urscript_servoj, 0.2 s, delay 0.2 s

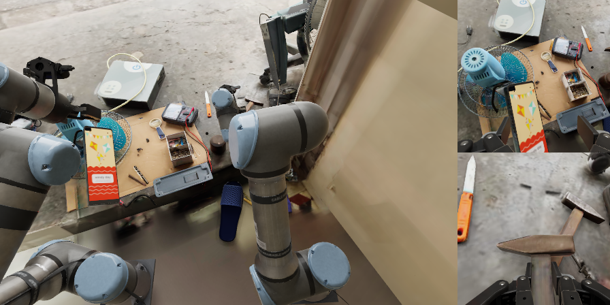R joints 102 -53 99 -164 -107 3, 709 -94 60, 51 -19 -84, 2 -97 23, 29. L joints 71 -127 113 -104 -82 -16, 376 361 422, 48 0 -88, -1 -100 0, 87. Camera -112 -30 938, 57 -3 -82, -5 -100 0
servoj([1.7889, -0.9329, 1.7286, -2.8557, -1.8750, 0.0539]) # right
rq_move(171) # right
servoj([1.2456, -2.2091, 1.9672, -1.8072, -1.4226, -0.2824]) # left
rq_move(1) # left

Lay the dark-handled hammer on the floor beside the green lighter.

servoj([1.7879, -0.9043, 1.7297, -2.8833, -1.8753, 0.0544]) # right
rq_move(254) # right
